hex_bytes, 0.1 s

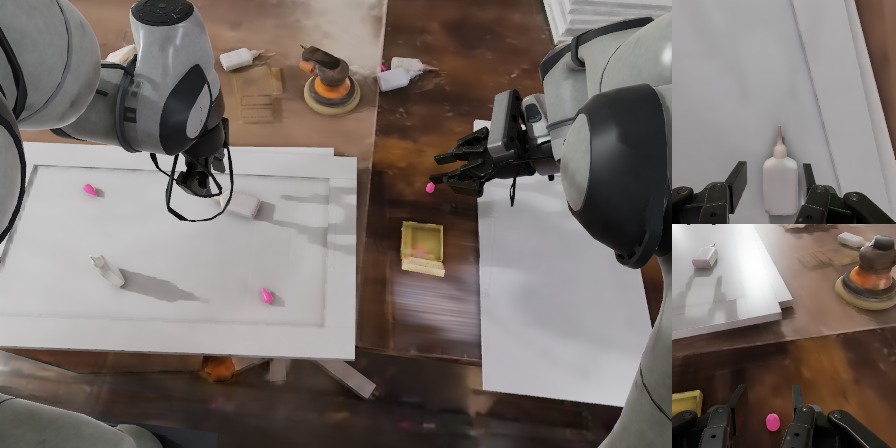R 224 794 539, -74 64 21, 27 0 96, 41. L -180 767 488, 0 100 0, 31 0 95, 50. Camera 865, 4 88 47, 100 -4 0

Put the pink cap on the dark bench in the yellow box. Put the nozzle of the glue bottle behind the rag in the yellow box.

8007FA80480080080086C7FD7FB7FD8008008006FB
